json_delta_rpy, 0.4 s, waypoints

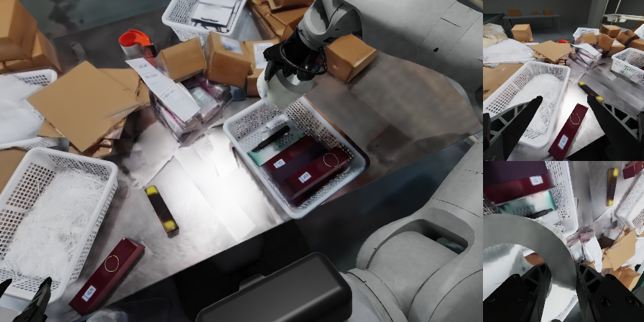R 502 -254 293, 26 35 -90, 10 92 39, 27. L 256 407 283, 76 -31 -57, -37 -93 1, 82. Camera 117 6 808, 36 -16 -92, -41 -91 0

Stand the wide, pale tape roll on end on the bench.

{"right": {"position": {"x": -3.9, "y": 9.5, "z": -2.1}, "rotation": {"roll": -1.2, "pitch": 0.6, "yaw": 2.1}, "grip": 0.00}}
